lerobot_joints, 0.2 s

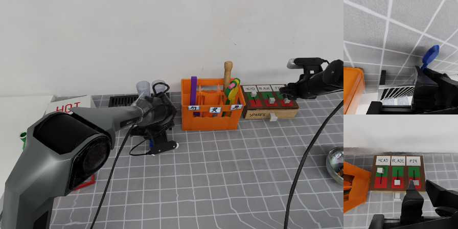R joints -8 119 -84 12 24 -17, 522 -358 100, 57 0 -82, 0 -100 -1, 34. L joints -33 131 -89 30 51 107, 427 132 17, 31 29 -90, -35 92 18, 6. Camera 11 35 589, 66 2 -75, 0 -100 -3
{"right_j1.pos": -8.3, "right_j2.pos": 119.0, "right_j3.pos": -83.6, "right_j4.pos": 12.0, "right_j5.pos": 24.2, "right_j6.pos": -17.1, "right_grip.pos": 34, "left_j1.pos": -32.6, "left_j2.pos": 131.3, "left_j3.pos": -88.5, "left_j4.pos": 29.6, "left_j5.pos": 51.1, "left_j6.pos": 107.5, "left_grip.pos": 6}

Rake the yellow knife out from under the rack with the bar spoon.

{"right_j1.pos": -8.3, "right_j2.pos": 119.0, "right_j3.pos": -83.6, "right_j4.pos": 12.0, "right_j5.pos": 24.2, "right_j6.pos": -17.1, "right_grip.pos": 34, "left_j1.pos": -31.7, "left_j2.pos": 131.3, "left_j3.pos": -88.9, "left_j4.pos": 28.5, "left_j5.pos": 52.1, "left_j6.pos": 108.1, "left_grip.pos": 0}
